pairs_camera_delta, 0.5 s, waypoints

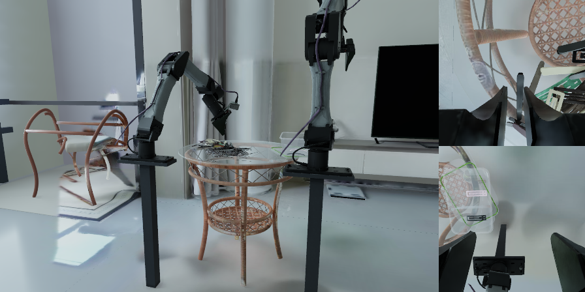R 431 -298 1112, 21 69 69, 95 1 -30, 87. L 21 -71 1464, 58 80 14, -15 28 -95, 18. Camera 252, 0 -98 -18

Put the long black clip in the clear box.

R: position x=+0 y=+0 z=+0 | L: position x=+0 y=+0 z=-1 rotation rx=+0.4 ry=+1.3 rz=-1.3 grip=-1
